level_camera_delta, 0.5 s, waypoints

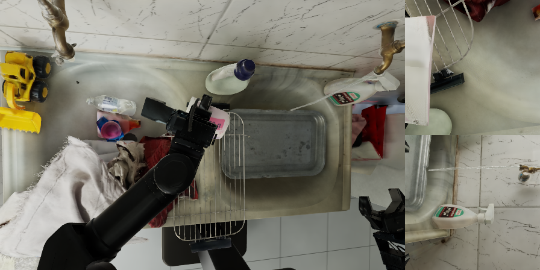R 657 537 -177, -15 25 96, 99 2 15, 107. L 130 643 34, 29 94 17, 32 -26 91, 102. Camera 717, 21 98 -2, 98 -21 0

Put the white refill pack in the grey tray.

L700518468497495485459
